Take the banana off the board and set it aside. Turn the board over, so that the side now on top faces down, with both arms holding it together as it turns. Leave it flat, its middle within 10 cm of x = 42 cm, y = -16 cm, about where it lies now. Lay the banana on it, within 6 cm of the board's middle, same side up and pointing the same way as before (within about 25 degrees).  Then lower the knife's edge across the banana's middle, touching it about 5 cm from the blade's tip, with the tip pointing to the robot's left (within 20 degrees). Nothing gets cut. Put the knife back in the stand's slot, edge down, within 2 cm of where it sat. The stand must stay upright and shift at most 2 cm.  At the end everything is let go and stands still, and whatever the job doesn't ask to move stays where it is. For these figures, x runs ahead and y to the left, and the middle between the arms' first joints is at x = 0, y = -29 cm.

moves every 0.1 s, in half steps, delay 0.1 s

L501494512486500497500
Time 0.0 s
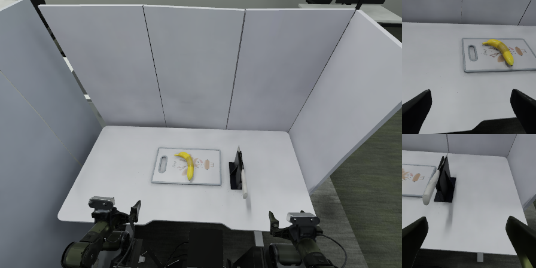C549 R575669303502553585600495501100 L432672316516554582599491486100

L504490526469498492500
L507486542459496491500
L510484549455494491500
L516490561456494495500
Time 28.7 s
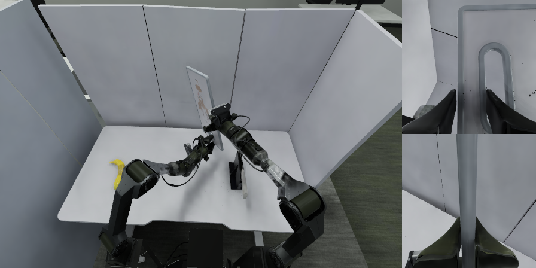C549 R512640398462532587589486544010 L518682400560504580476405522036

R477422492532488470490 L515414547532490472490
R475420492532490466490 L520406549534490467490
R475426492528490474490 L507416542530490476490
R471426488530490472490 L507412540530490474490
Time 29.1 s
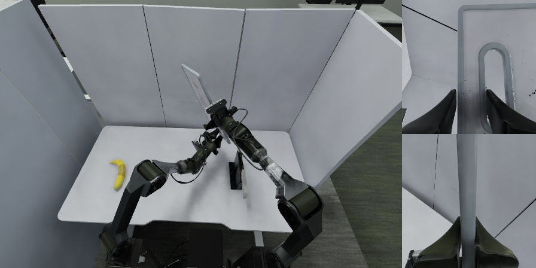C549 R513635399467532589584467543010 L526675404559486580459410515036

R469424488530488468490 L509406541532490470490
R471432488526488476490 L501420536528490476490
R469432484528488472490 L498414534528488474490
R465428482530490468490 L500406534530488470490
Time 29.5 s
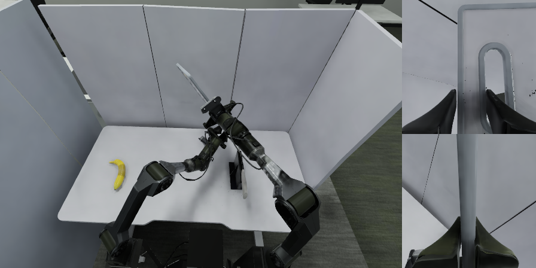C549 R512631400471531591576450541010 L532667408555471578444418509036

R461424481531490462490 L502394532531488464490
R458424477531490462490 L498390526529488464490
R462434479524490476490 L487416521524488476490
R460440477522490478490 L481424517522488478490
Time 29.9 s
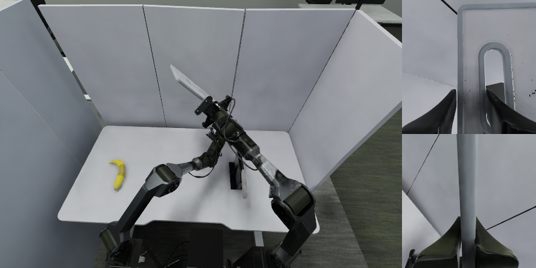C549 R510626399478529593563431536010 L538656410547453575427432502036

R458444477522490478490 L479428516521488480490
R458444475522490478490 L479430514521488480490
R462446477519490487490 L475442514517488489490
R464448479517490491490 L473448512515488491490
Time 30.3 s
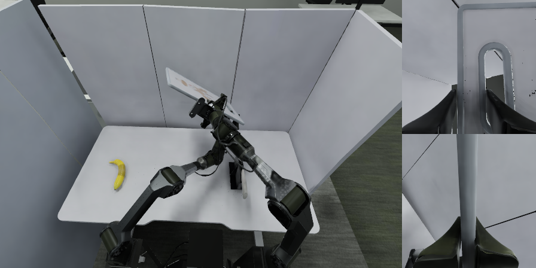C549 R508624398482527595552421532010 L540649410539442572418443499036

R464452479517490491490 L473452512514488493490
R464452479515488491490 L473452512514488493490
R466452478516488493490 L473454512514486495490
R466452478516488495490 L473456512512486495490
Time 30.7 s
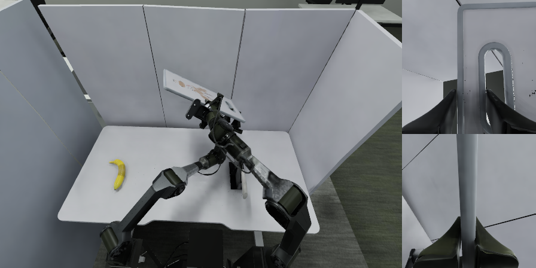C549 R506622397485526595545416530010 L540645410535437570414450498036

R466452478516490495490 L473458512512488497490
R468452480516490495490 L473458512512488497490
R470454480516490499490 L473464514510486499490
R473456482514488501490 L475470514508486503490
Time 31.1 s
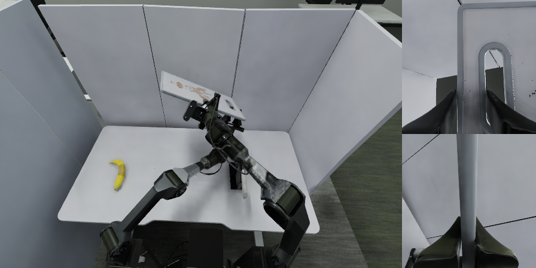C549 R505621396487525596540413529010 L540641409532434568411455498036

R475458484512488505490 L473476516508486505490
R477460486510488505490 L473480518507486508490
R475458486510488505490 L473478518506486506490
R477458486512488505490 L473478518506486506490
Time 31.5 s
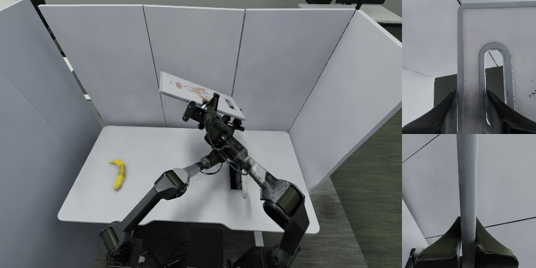C549 R505621396487525596539412528010 L540641409531433568410456497036

R477460488510490505490 L479480514507488508490
R481466489508492505490 L483488513505490508490
R487472491506494506490 L491492509502492506490
R493484492504496504490 L498502506500496504490
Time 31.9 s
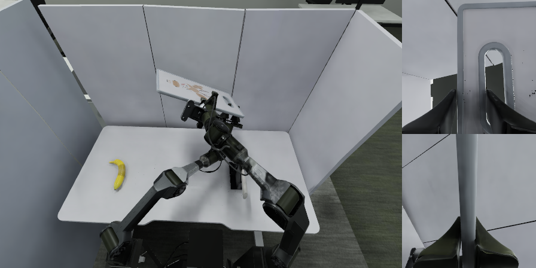C549 R502618395483522596539412527010 L537637410528431567411455492036

R496492496 L504508502
R498494496 L508510499
R498496498 L508512499
R498496498 L508510499
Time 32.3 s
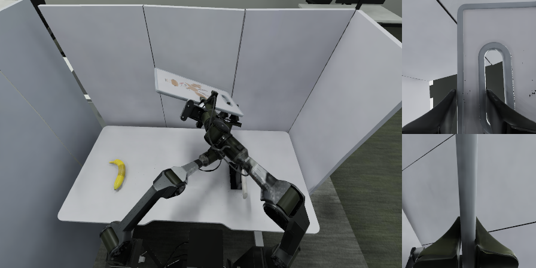C549 R502617394482521596539412526010 L536636411527431566411455489036

R498496498 L506510502
L504508502
L502508502
L502508502
L502508502
L502508502
L502508502
L502506502
L502506502
L502506502498500500517
L502506502498500500517
L502506502500502500514
R506492504 L498500498499506492500
R510486505 L498496494499506490500
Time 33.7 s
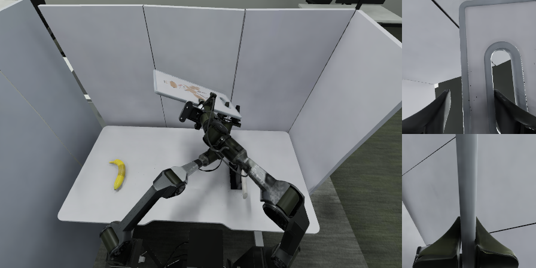C549 R500619394482523596540413528010 L536638412529432568414450487052

R510486503 L500496494499506492500
R508486503 L500496494500504494500
R508486501507496481490 L498514504498500502500
R506486498510490467490 L499534514495496508500
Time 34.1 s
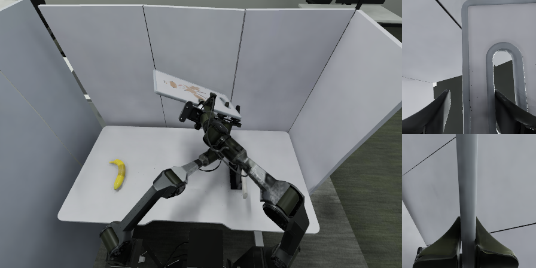C549 R500619394481523596540413528010 L536638412529432567413452489052

R504486494511488455490 L488540533492490523500
R503482492512486449490 L478544552486484535500
R503476490514484449490 L468548562483478545500
R505472488515484451490 L459544565483476547500
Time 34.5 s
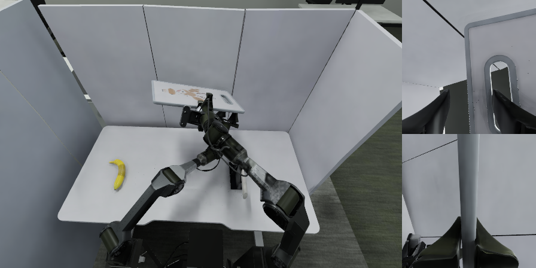C549 R500620393480525595517406529010 L535643416533438572419443488052

R505476490511488463490 L446526558487476547500
R505482492508490471490 L440512552489478545500
R506488494505494484490 L435512547491478545505
R506490494501496492490 L433518543489480545505
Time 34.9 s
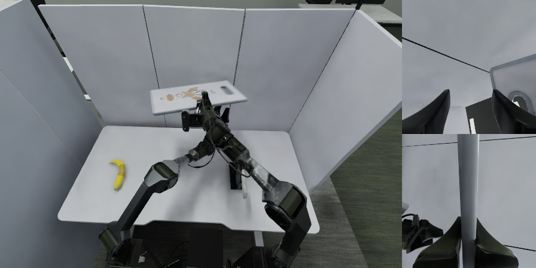C549 R500618392478525594494403524010 L527651426538456581438422487053

R504488494 L429526539489480547500
R504490494500496500490 L426528535487480547500
R506488494 L422528530487482547500
R506488494 L420530524487484547500
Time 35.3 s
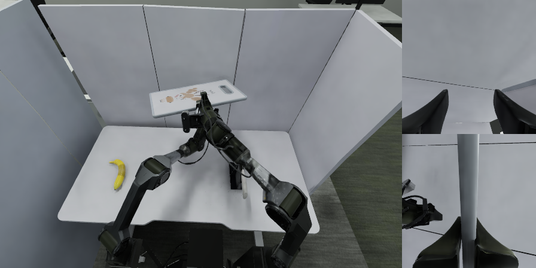C549 R499618391476526594491403525010 L516657432539473588461408489056

R506490498 L441514514492490533500
R506492498502498500490 L441516510492490533505
R506492498 L431520511492488535505
R506492498502496500490 L444516506494492529500
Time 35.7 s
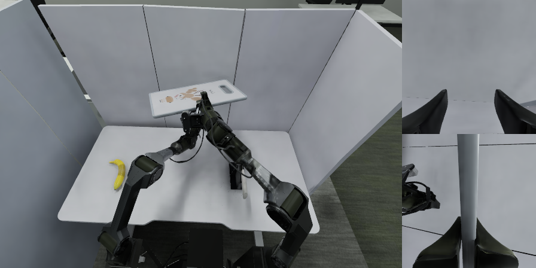C549 R499617390475526593491403524010 L506663435538487592481402495060

R506494498 L440518504492492531500
R504498500500496500490 L428524503490492535500
R502500500 L438516500492492531500
R500502498 L432520499490492533500
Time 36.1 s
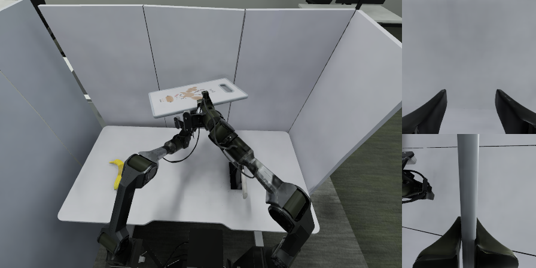C549 R500616390473525593491403524010 L497668435536500593498400501061

L425524495488494535500
L435520493490494531500
R498498496498496500490 L431522491490496531505
R498496496 L423524488488496533505
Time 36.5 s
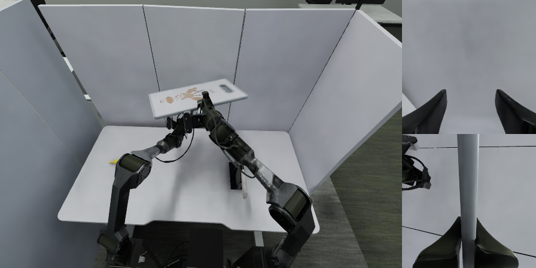C549 R500617390473526593490403524010 L488673434533513594514401508062

R500496496 L431522487490496529500
R500494498 L427524485488496531500
R502494498500498502490 L424526481488498533500
R502494498 L430524479488498531500
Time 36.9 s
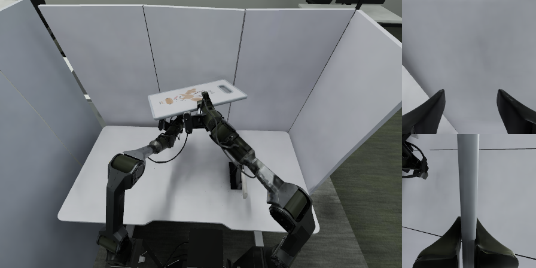C549 R500617389472527592489404525010 L477679432528525593530406516065

R500494498 L428524475486500531500
R500496498500496500490 L424526473486500533500
L428522473486500531500
R498498496 L426524469486502531505
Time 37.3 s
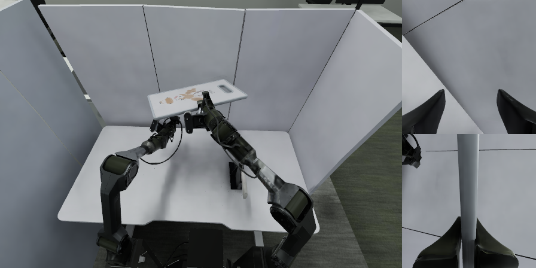C549 R500617389470527592490404525010 L466685428523538590545414524065

R498498496 L423526465484502531505
L427524465484502529500
R498500496500496500490 L427524463484504529500
R498502496 L427524459482504529500
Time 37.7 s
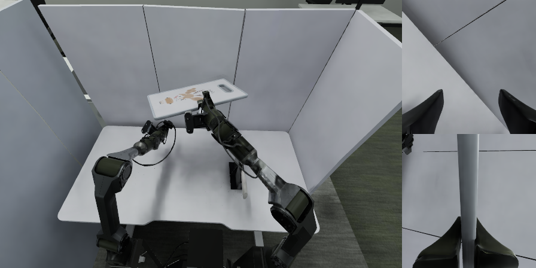C549 R500616389470527591489404525010 L455690423518550585558425532069

R498502496 L429524461482504527500
R498506498498496500490 L429524457482506527500
R498508498 L426524453480508528500
R498508498 L430522453482508527500
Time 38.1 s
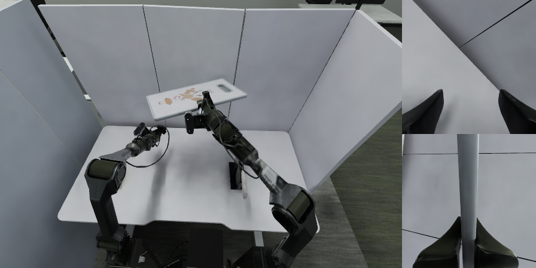C549 R500616388468527591489404525010 L444695416512561578569438538069

R494522500496494498490 L430520451480510526506
R488536501496488496490 L430520447480510524506
R484544501496486496490 L432520447479508522500
R480562501494484496490 L436518446479508522500
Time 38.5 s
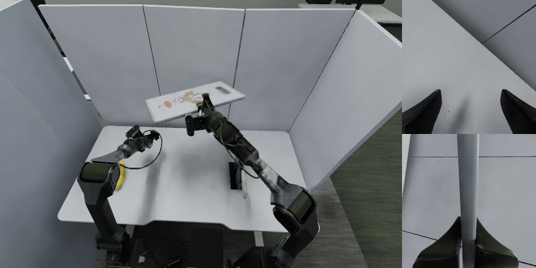C549 R499620388465529589487404526010 L433699409507571570579454540074

R476574502492482497490 L438516446479510520500
R474580502492482497490 L436516444478512522500
R482558501494486498490 L455510459485510515500
R482558499494486502490 L457508457485508513505
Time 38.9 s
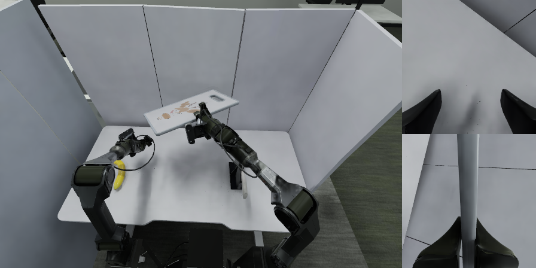C549 R496632388458534584481406529010 L423702401502580560586467540074

R480566499494486504490 L453508453483510515505
R476578498494484504490 L444510444479512516500
R480562495494488504490 L457508455483510513500
R480564495494490504490 L459506453483512511500
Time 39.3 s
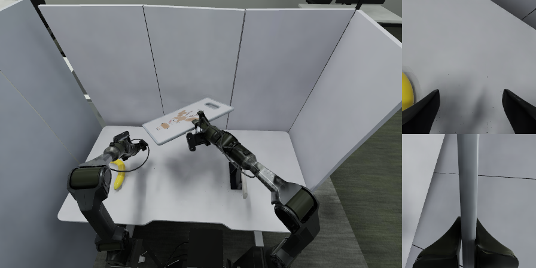C549 R493643387452537579479407531010 L416704394499585552590478538079

R480570495494490506490 L454506447481514511500
R478580496495488508490 L450506439477516514500
R480566497495492508490 L460504451483512509500
R480568495495494508490 L462502449480512507505
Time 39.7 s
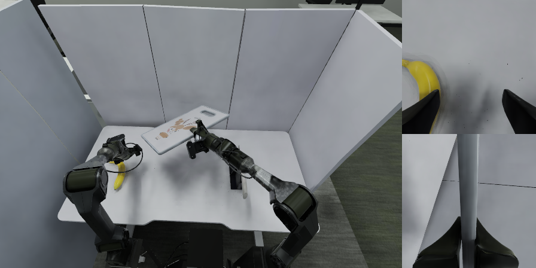C549 R491654385447538575477408531010 L409706387497590543593487534079

R477570494495494508490 L460502443478514508505
R475576492497494510490 L453502433476516508500
R480560495497498510490 L464500448482512507500
R479564493497500508490 L473500458486512505500
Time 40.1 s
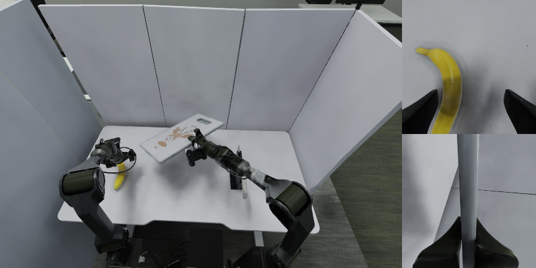C549 R488666384442539572477408532010 L402706378496595532596494528083

R477570492499500508490 L477500462488510503500
R475572490499500508490 L479498461488510503500
R479560491499500508490 L484498467490506503500
R483554489500502506490 L490498479494504500500
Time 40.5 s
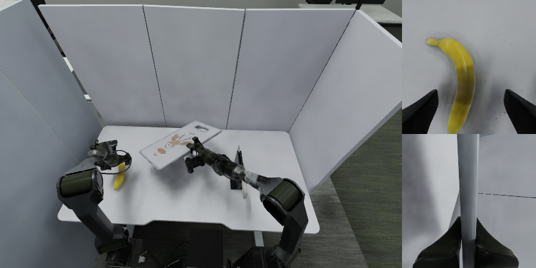C549 R485678382441539570478408533010 L399707373496596526597498523083

R487544491500502506490 L495498486
R490538495502504504490 L497498490
R492532497500504504490 L499498492
R494530498500504504490 L499498492
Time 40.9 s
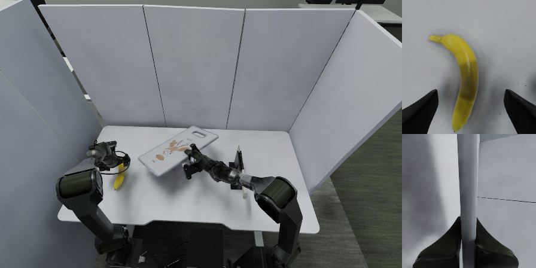C549 R483685379440539570478408532010 L398707372496597525598499521083

R496526498500504504490 L500498494
R496524498500504504490 L500498496
R498522498500504504490
R498522498500504504490
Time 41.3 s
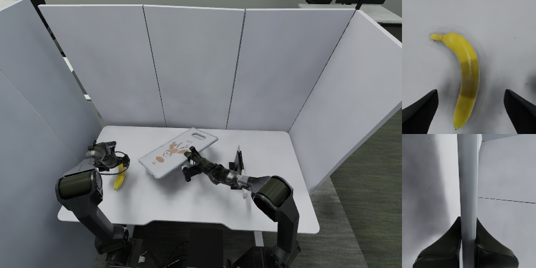C549 R483689379440539570478408532010 L398706371496597524598499521083

R498522496
R498518498
R498512500
R500508502
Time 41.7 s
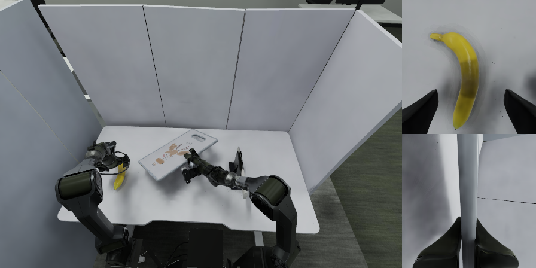C549 R482691378440538571478408531010 L398706371496597524598499521083

R500506502
R502504502
R502504502
R502504502
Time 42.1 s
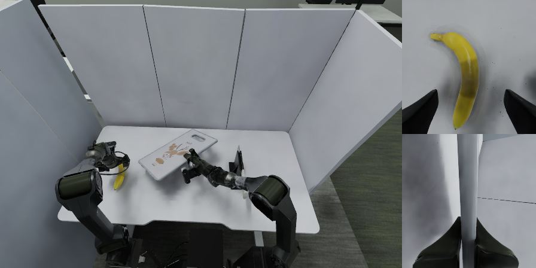C549 R482691379440538571479407531010 L398706371496597524598499521083

R500504500
hold
hold
hold
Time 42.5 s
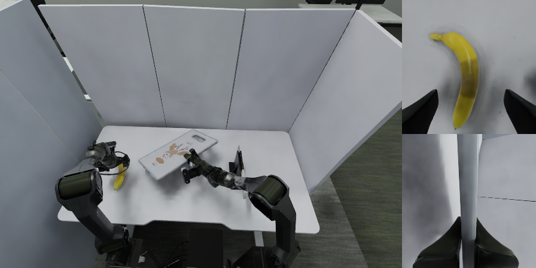C549 R482692379441537572480407532010 L398706371496597524598499521083

hold
R500522494502502498490 L500510502
R497544488502502496490 L500518504
R495562484504504494490 L498524506
R497570482501504492490 L497530510
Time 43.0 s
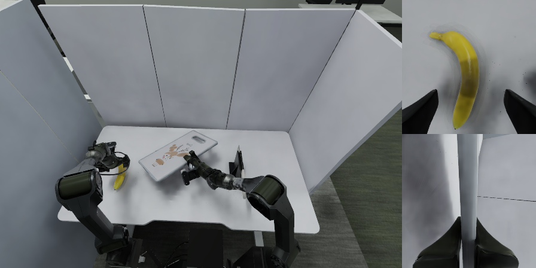C549 R482695378442537573480407531010 L398707371496597524598499521083

R497564484501504492490 L497534512500502502494
R499556488504502494490 L499534512500504502493
R501544492497500492514 L499534510500504500493
R502536494493496490500 L497534510
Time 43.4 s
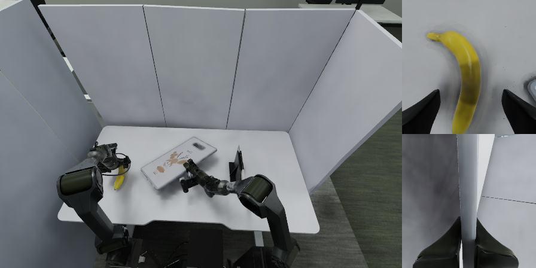C549 R481706374445539574476408531012 L397711372496597524598499521077

R506538494483494485526 L499534510500502500495
R509558487470490476517 L499534510
R513574481462488469534 L499534510500502502495
R518582477457486465527 L499534512
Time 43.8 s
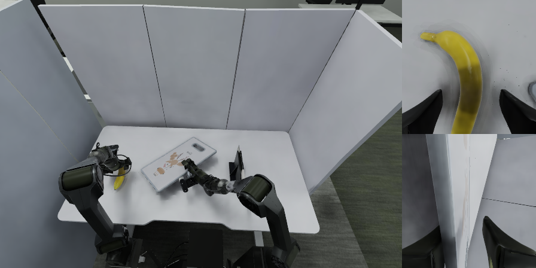C549 R480706375444542571472409532045 L397716373496597524598499520071

R526582466458488467522 L499534510502502500495
R533578458462490469510 L499534510
R540568449466494472505 L499530510500502500495
R546562445470496474500 L499528510
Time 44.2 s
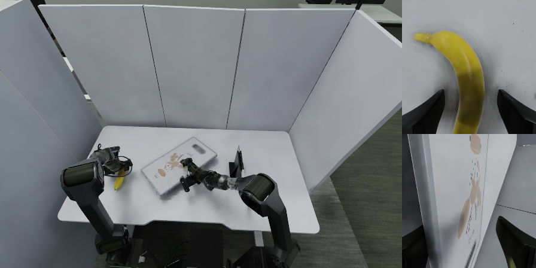C549 R480710374445555562462417540074 L397720374496597524598499519065

R552560440472498476500 L499522508
R552564438472498476500 L499516510
R544564445474498478500 L499512508
R540560447474498480500 L499508508502502502462
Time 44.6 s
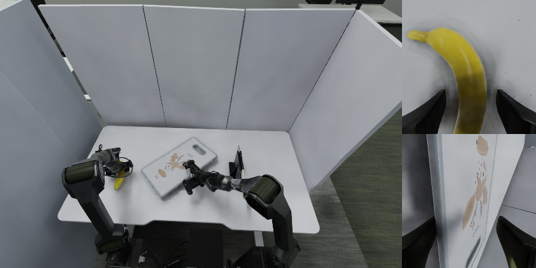C549 R484710369447560560458420543075 L397723374497597523598499519063

R538558449476498480500 L499506508502502502462
R536558449476498480500 L500508506502502500477
R535558451476496480500 L500508506500502500490
R531558454477496482500 L500506504500500500491
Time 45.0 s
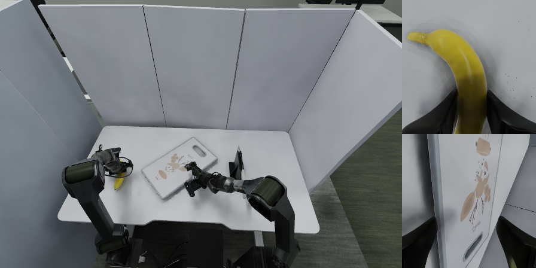C549 R486709367448561559457421544075 L397723375497597524598499518034

R536574449472498480500 L500506502500500500492
R540584443470498478500 L500506502500500500492
R540584443468498476500 L500506500
R536582447470496478500 L500506500
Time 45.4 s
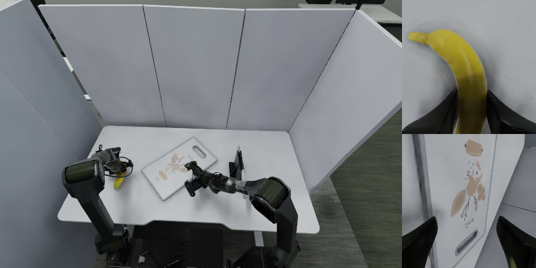C549 R487707366447561560458420543075 L396723375496597525598499518033

R533582452470496478500 L500506498
R535586451470498478500 L502504498
R535586453470498476500 L502504498
R535586453470498476500 L502506498
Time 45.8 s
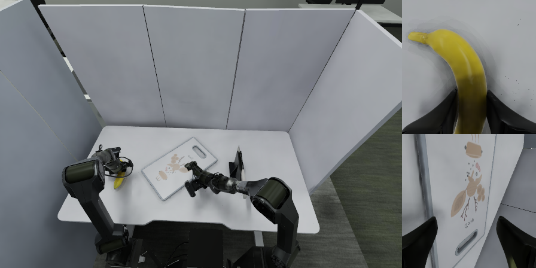C549 R487707365447561559457421544075 L396723375496597525598499518033

R531576460474498480500 L502504498
R524558468479498485500 L502504498
R515538479485500489500 L502504498
R509520489492500495500 L502504498
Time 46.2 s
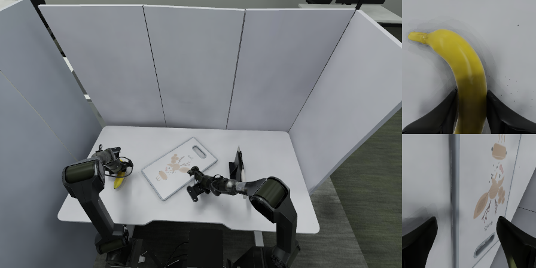C549 R491715361452570552451429550075 L396723375496597525598499518033

R504508496 L502504498
L502504498
L502504496
L502504496
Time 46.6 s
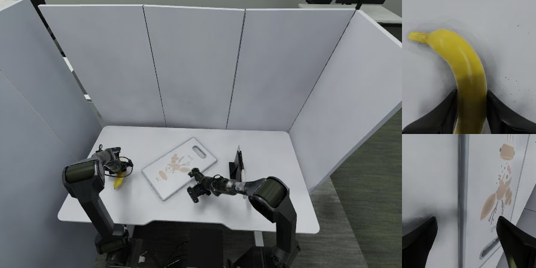C549 R491717359453572551450431552075 L396723376496597526598499518033

R498470496493508511500 L520482499
R495440490485518521500 L538458501
R495414486482526529500 L550448502
R497402484482528533500 L551438506
